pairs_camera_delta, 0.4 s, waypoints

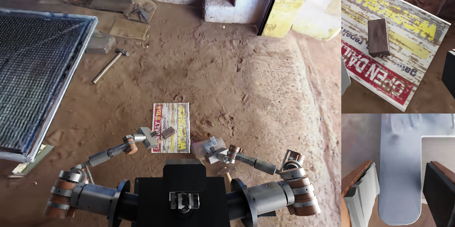R 285 282 1481, -20 4 98, 91 -36 20, 36. L -94 164 1444, 55 7 83, 54 73 -42, 72. Camera 1543, -1 -50 -87

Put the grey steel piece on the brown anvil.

R: position x=+0 y=+0 z=+0 grip=+36 | L: position x=+0 y=+0 z=+0
